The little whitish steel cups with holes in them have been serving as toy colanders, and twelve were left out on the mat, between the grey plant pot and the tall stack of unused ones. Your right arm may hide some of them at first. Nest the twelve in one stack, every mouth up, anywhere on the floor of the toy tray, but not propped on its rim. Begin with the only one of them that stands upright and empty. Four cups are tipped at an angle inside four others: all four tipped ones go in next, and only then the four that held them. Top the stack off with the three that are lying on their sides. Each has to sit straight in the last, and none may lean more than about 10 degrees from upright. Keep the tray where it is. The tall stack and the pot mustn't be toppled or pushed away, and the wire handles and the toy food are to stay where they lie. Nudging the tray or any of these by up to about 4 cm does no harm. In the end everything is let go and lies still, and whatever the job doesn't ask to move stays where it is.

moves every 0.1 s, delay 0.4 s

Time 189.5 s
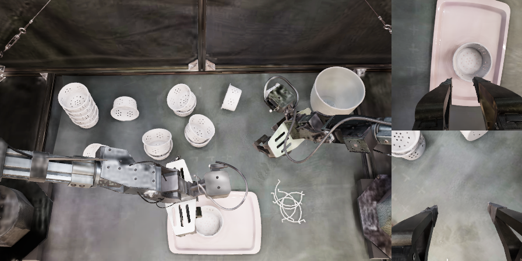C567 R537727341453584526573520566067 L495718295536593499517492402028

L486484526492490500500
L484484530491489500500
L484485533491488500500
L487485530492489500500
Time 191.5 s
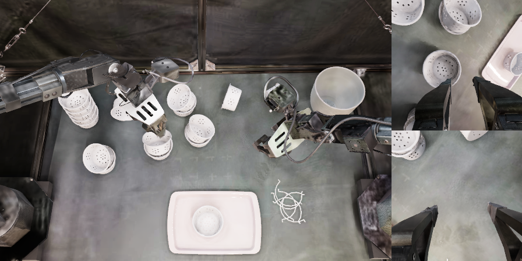C567 R537727341453584526573520566067 L473708337535592483560464429028

L502509497
L502506497
L502503497
L501502498
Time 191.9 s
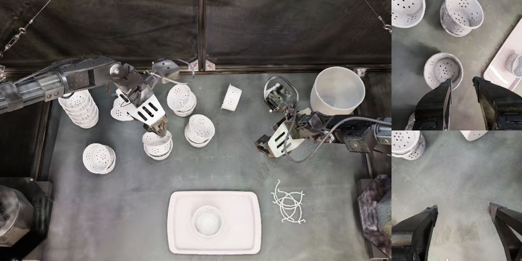C567 R537727341453584526573520566067 L473710337536592483560464428028

L501502498
L502501498
L502501498
L501501498
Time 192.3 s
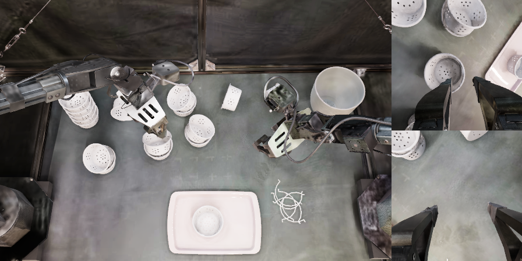C567 R537727341453584526573520566067 L473712337536592484560464429028

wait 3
L504507495
L507515491499500501500
R500497500500500500461 L507523488
R501494500500500500461 L506525489
R501486500500500500474 L503522492
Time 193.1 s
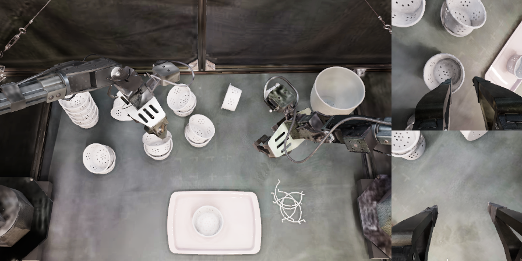C567 R537727341453584526573520566067 L473712337536592483560463429028

R500477500501501501493 L503519494
R499470501 L501511496
R497465501 L500505498
R492466502502498503500 L500502499500501500494
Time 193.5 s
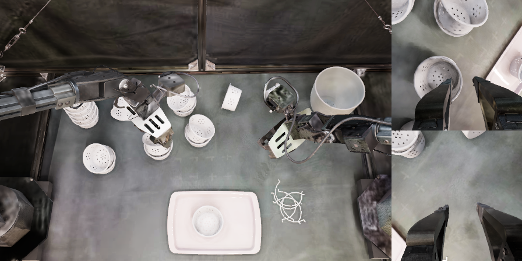C567 R538727340454585525573520566033 L475720333535592482560463429028

R488470503501497503500 L500501499500501500494
R480474503501494503500 L499501499500500501475
R475475504500492503500 L500500500500500500478
R471478504500491503500 L500500499500500500491
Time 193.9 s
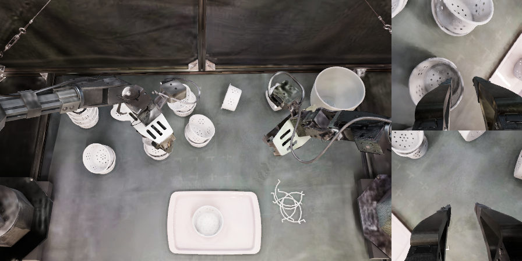C567 R539719339455586525573519565030 L476723332535592482560463429027

R471483504500491503500
R471485504500491503500 L502489502
R471486504499491503500 L504478504
R472487504499492503500 L506468504502501500499
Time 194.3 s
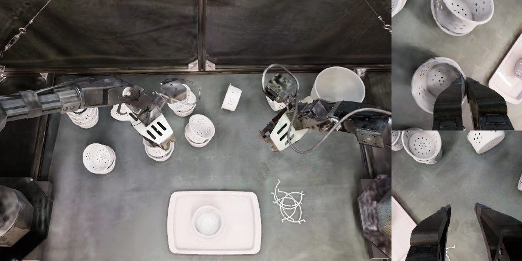C567 R534712339452585521567520572030 L476723332535592482560463429003

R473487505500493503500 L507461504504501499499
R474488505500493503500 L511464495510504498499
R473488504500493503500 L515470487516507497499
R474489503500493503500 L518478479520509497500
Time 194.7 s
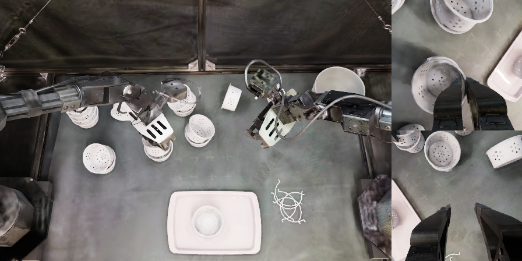C567 R525710339449585514557522579030 L476722332533592481561464429002

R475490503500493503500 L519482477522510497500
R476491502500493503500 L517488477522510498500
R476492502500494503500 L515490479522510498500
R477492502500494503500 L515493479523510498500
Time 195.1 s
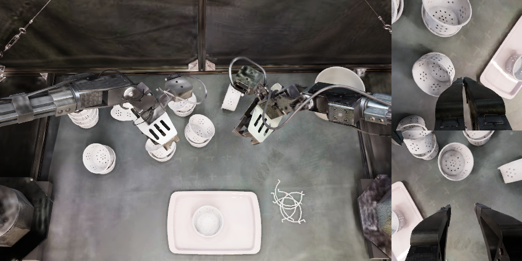C567 R518708340447584508549523584030 L479713329532594490557472423000

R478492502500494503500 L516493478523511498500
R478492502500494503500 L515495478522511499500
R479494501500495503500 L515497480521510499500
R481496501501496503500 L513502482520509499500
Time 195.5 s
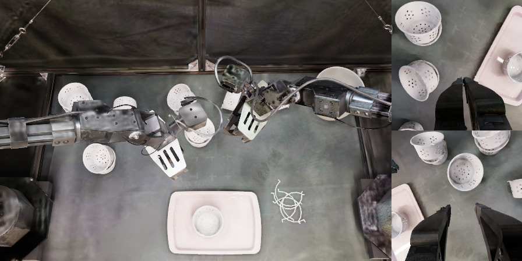C567 R511708340445584503542524587030 L485711320532594509548492413000

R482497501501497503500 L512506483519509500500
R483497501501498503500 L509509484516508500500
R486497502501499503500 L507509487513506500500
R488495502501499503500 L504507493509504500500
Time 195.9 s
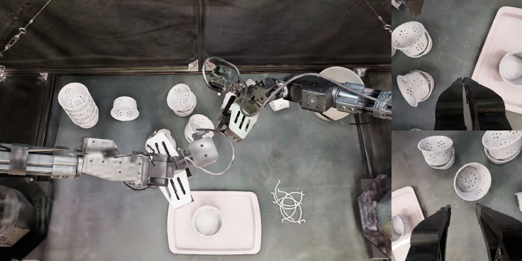C567 R506710340445583499536525590030 L490710312535589528538514409000

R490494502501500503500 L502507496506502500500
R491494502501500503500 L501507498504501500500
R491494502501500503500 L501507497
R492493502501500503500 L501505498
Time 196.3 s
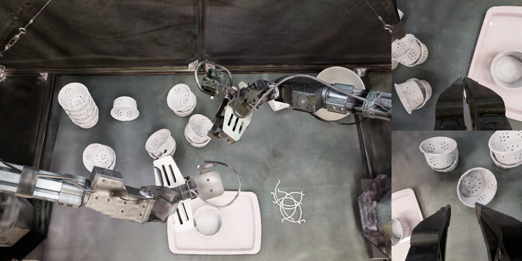C567 R503712339445583497533525591030 L493713305538583540530529409000

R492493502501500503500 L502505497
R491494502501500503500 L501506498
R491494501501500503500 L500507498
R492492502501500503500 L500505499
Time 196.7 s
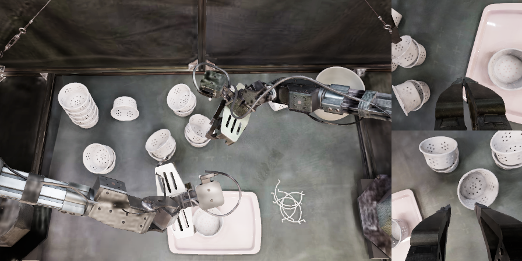C567 R502714339445583497533526591030 L493715304539582542529533410000

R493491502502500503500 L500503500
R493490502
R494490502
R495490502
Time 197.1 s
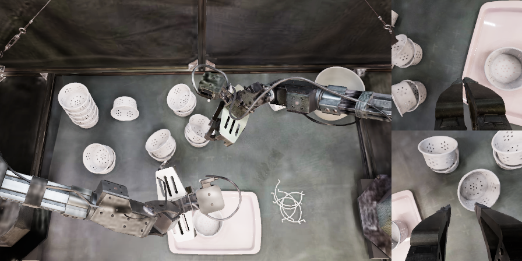C567 R501715339444583496533526591030 L493717303539582542529533410000

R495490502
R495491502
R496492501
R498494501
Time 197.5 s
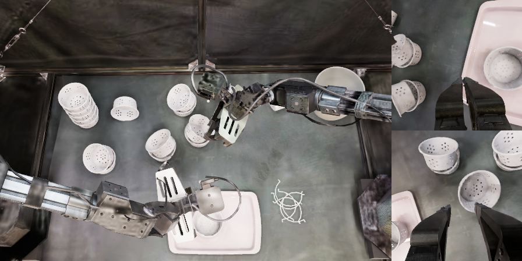C567 R501715339444583497533526591030 L493717302539582542528533410000

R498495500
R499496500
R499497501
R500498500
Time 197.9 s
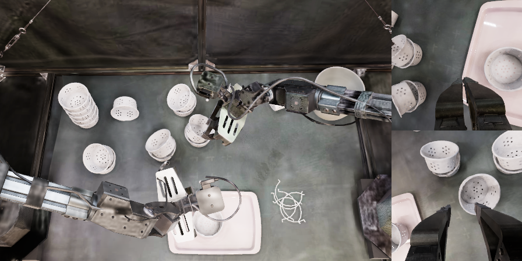C567 R500714339443582497532525591030 L494717303539582543529533410000

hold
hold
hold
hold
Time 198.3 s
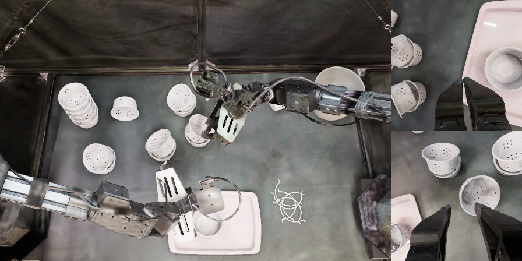C567 R499713340442582498532525591030 L494717303539582543529533410000

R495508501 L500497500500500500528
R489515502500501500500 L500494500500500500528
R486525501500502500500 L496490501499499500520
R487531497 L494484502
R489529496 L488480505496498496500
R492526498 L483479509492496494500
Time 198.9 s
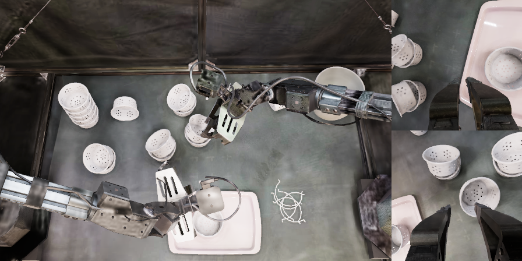C567 R498713340442581498532525591030 L493718303539582543529534410017

R495518499 L481482512490493493500
R499513499 L482484514488492492500
R500509499500500500492 L482486514488492492500
R501508499499500499492 L483487513488492492500
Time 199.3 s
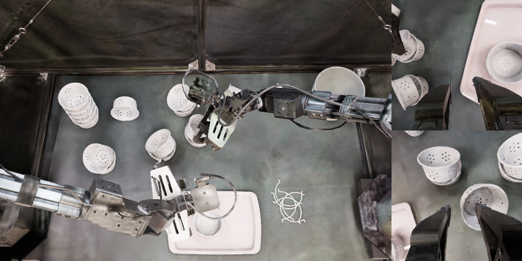C567 R494720339441581499533525591030 L490715303538583541530531410028

R502509499499500499473 L483488514488492492500
R503510498499500498476 L484489514488493492500
R502507499499500499488 L484489515488492492500
R502505499 L485490515488492492500
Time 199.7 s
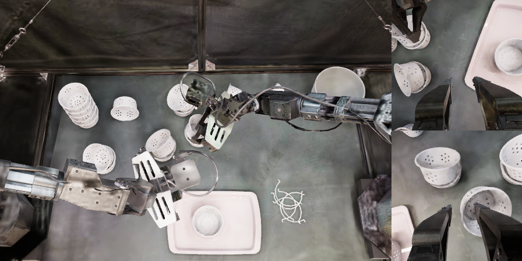C567 R492721340440580500533525591026 L483711307541585534540516410028

R502504499 L486491515488492492500
R502502500 L486491516488492492500
R501492501 L488491517488492492500
R499481502 L489492517488492493500
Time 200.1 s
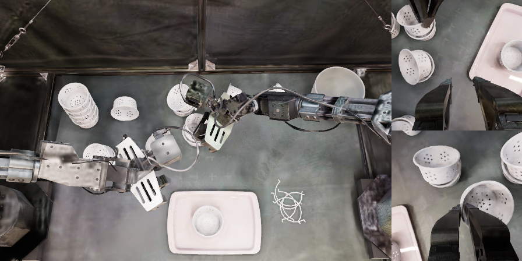C567 R492723339441580499533525591002 L477708312545586526549501413028

R501470500501500499499 L490493517489492493500
R501459500 L491492517489492493500
R501459489508496497499 L493492517489492493500
R501465479513493493499 L493493518490492493500
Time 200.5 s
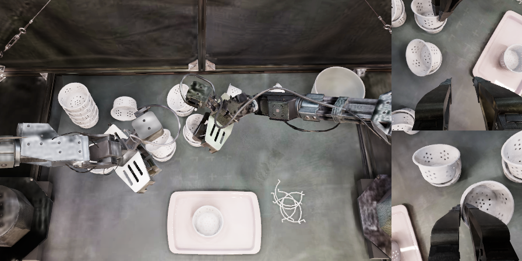C567 R493723339442581499533526591002 L471706317549585518555485418028

R501474468516490490499 L495494518490493493500
R501479466518489489499 L496494518490493493500
R502483468519489489499 L498494518490493494500
R502484469519490489499 L499495518491493494500
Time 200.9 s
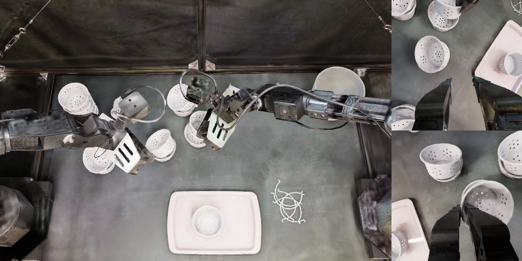C567 R496716337447585500534521592002 L468705322554584512560472425028

R502486470518490490499 L502497518492494494500
R501488471517491490499 L505497519492494494500
R500490474515492491499 L508497519493495495500
R500492476514492491499 L509498518493495495500
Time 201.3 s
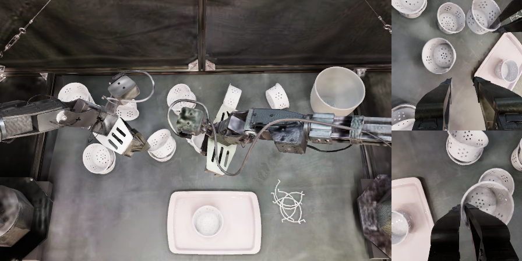C567 R498713325461591512524498597002 L465703328558581507563460434028

R500497478513493491499 L511500516495496496500
R500501479513494492499 L512502514497497497500
R498503481511495494499 L513503511498498497500
R497503484508496496499 L512504509499499497500
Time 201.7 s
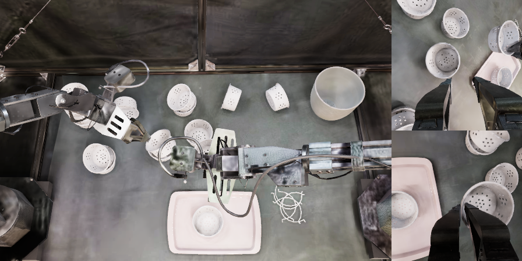C567 R500712314472593525511477597002 L465704333562578503565451442028

R497501490505498498499 L509502507
R496501494503500499499 L507502507
R496502496 L507501506
R495502496 L506501505
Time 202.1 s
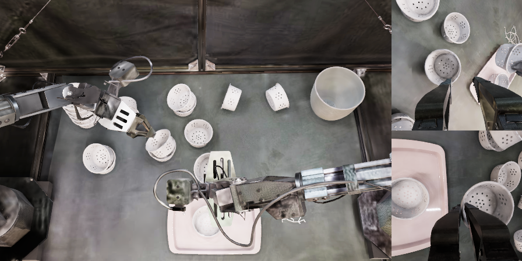C567 R502714306480591535500464593002 L468706335563577501565447446028

R495501496 L505500504
R495502496 L505501503
R496503496 L506502503
R497504497 L507503501
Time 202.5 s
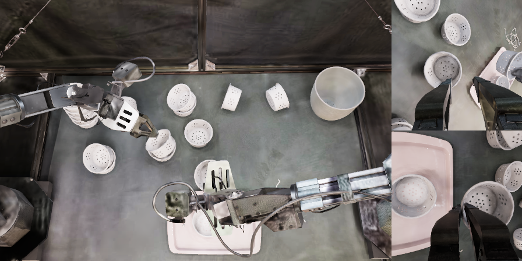C567 R502716303482591538497461592002 L469707336564577500565446447028

R498502498 L506502501
L504501501
L503500502
L503499501
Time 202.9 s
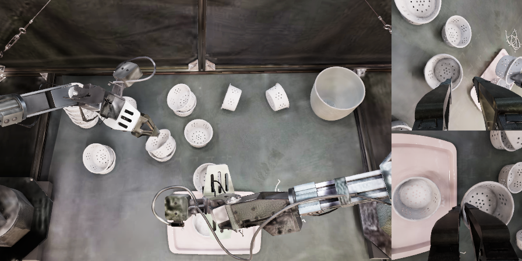C567 R501718302481591538498461592002 L470708337564576501566446447028

L503499502
L503499502
L503499502
L502499501
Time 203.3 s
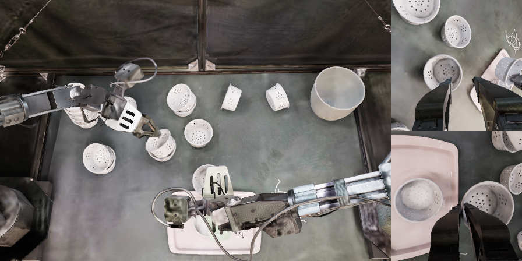C567 R501718301481591538498461592002 L470709336565576501565446447028

L502498501
L501499501
hold
hold
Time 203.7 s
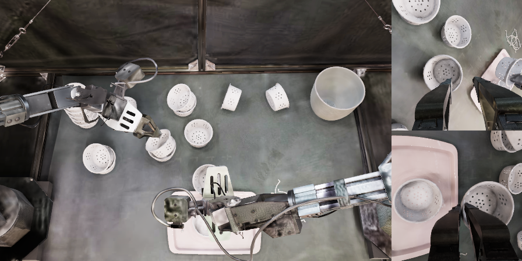C567 R501718302481590538498461592002 L471709336565576501565446447028

hold
R499499492500499502499
R499499484500499504499
R498499473499498507499
R498496467497498509499
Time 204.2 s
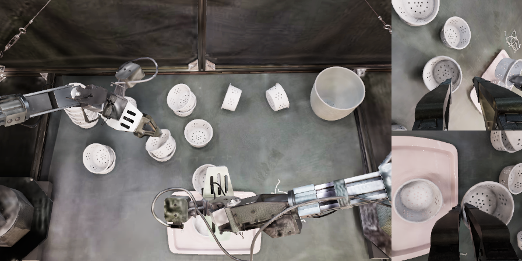C567 R501718301481590538498460592002 L471709337565576501565445447028

R497494465497497510499
R497493466497498510499
R498497472499498507499 L504505497
R499499478500499504499 L508510495500499499500
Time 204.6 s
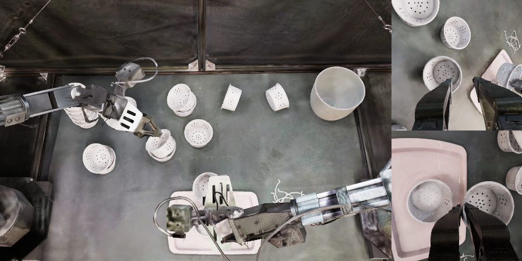C567 R501720296477590538500461592002 L471709337565576501565446447028

R500503487 L511517492
R500508492 L510522491499499499500
R500510496 L508525491
R501509497 L508524491
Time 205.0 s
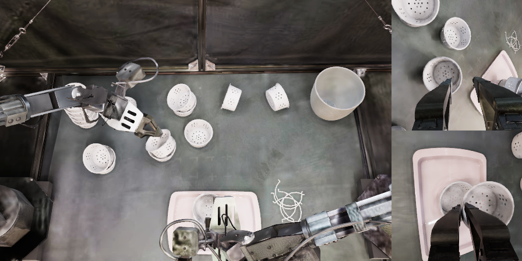C567 R500720284468588535502464593002 L472709337565576502565445447028

R501505498 L506520493
R501503499 L504517494
L500511495
L498507496
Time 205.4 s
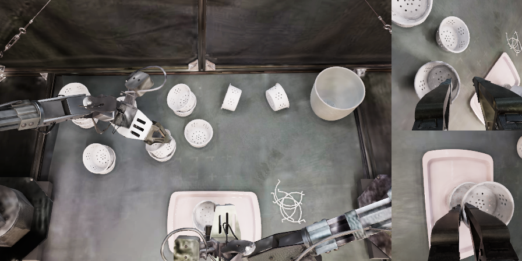C567 R500721281466587535502464593002 L477715335567574503564445446028

L496505496499500500494
R501502500 L496504497499500500494
R500503498 L496503497499499501474
R500506497 L496503497499499501478
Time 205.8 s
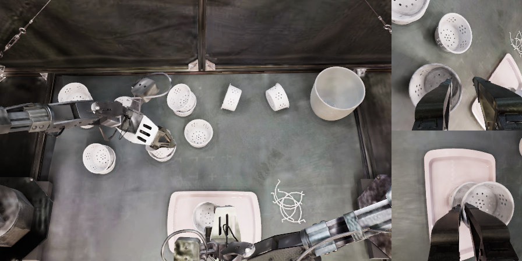C567 R500722281466587535502464593002 L479719334567574503564444447028

R500507496499500500499 L497503497500500501490
R500506496498499500499 L499501498
R500505497494500500499 L499500498
R500504499490500499499
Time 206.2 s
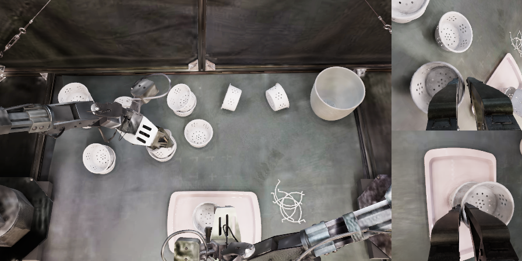C567 R500723281466587535502464593002 L478720334567574503564444448006

R500502503486500499499 L501493500
R499500508483501500499 L503487502
R499497509483502502499 L503481503
R498496507484502502499 L504477504
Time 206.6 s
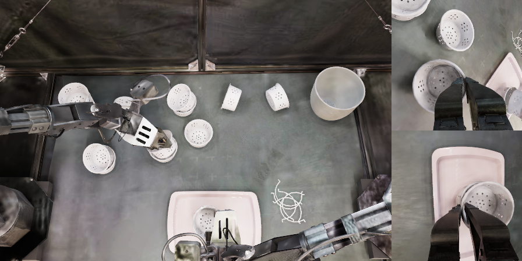C567 R500726278466589531501468595002 L478721333567575503565444448001

R499496506489502502527 L503472505502500498500
R499497506494502501527 L501472505
R499496503498502501520 L498473502503500498500
R499496502 L496476499505501499500
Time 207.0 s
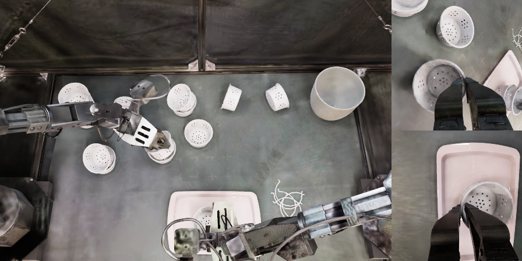C567 R501728279468594514499485599002 L477719333565576502566445448001

R497488501 L493480492508502501500
R496480501 L490484485510503504500
R497472502 L491487482512504505500
R498466503 L491489483513504506500
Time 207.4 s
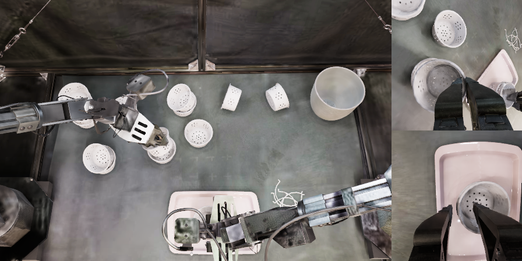C567 R501728280468594508501492600026 L476712332565576502565446447001

R506468513 L494491483513505506500
R513471523 L495492483514505506500
R519478533500501500500 L498493485512504505500
R522484538501501498500 L500493487511504504500
